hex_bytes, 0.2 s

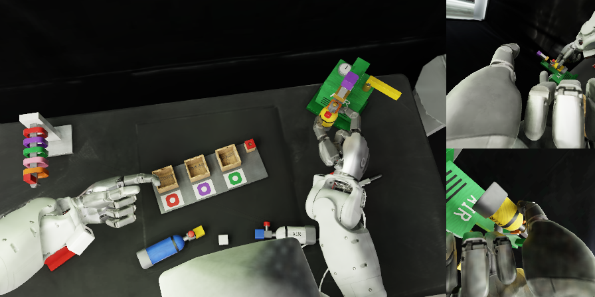R 249 888 389, -40 26 88, -91 0 -42, 39, tips -54 -71 200, -52 -120 200, -27 -76 100, -7 -79 93, 14 -82 85. L -156 798 191, 88 -46 -7, 45 80 39, 56, tips -52 63 198, -51 129 199, -26 77 98, -6 78 94, 16 80 88. Camera 1028, 0 94 33, 100 0 0

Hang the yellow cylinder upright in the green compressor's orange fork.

8007E780F800800800FFF800800800800800800800800800800800800800800800800800800800800800652800800800800800800800800800800800800800800800
